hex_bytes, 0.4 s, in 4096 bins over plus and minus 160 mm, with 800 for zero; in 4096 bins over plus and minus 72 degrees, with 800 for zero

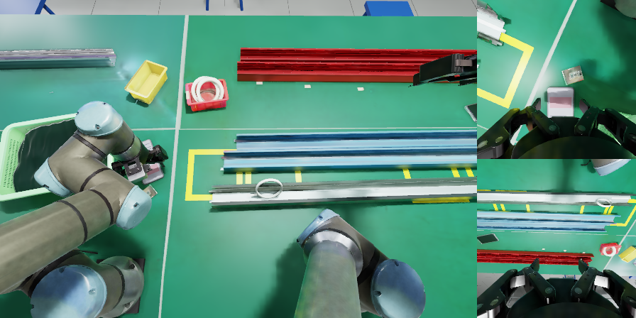R 384 351 309, -2 89 45, -100 0 -4, 88. L -276 718 255, 0 100 0, -90 0 -43, 87. Camera 755, 2 93 38, 100 -2 0

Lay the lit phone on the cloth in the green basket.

8008008008008008000008007FE9128008008000CE
